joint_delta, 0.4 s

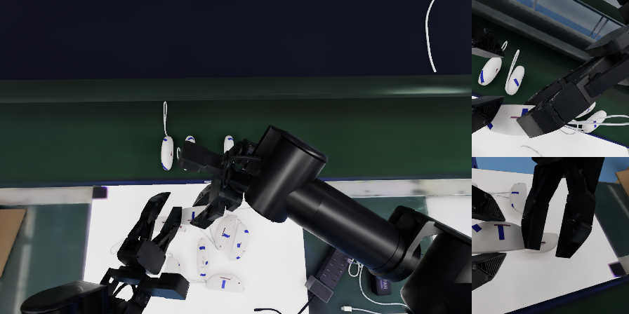R joints -13 -14 56 -100 10 64 62, 157 98 105, -40 53 -75, 86 -8 -51, 41. L joints 13 60 -71 -116 -13 26 46, 186 162 117, 81 -29 -51, -59 -36 -73, 51. Camera 165 19 752, 20 -3 -98, -2 -100 2

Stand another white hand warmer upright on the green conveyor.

R497501499501498497500489 L481534391534248561466501
